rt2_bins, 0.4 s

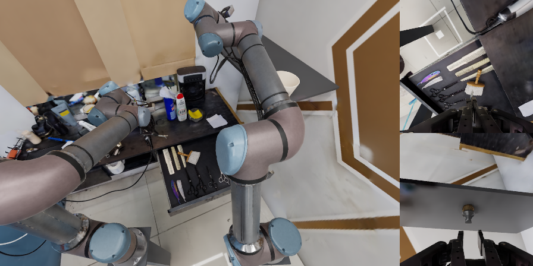R 723 -219 557, 41 -71 -58, 86 50 0, 26. L 481 211 216, -10 -48 -87, 98 -20 0, 3. Camera -88 -5 921, 62 -2 -78, -3 -100 0

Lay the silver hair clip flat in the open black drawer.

0 128 128 128 128 128 128 180 115 114 131 128 128 113 255
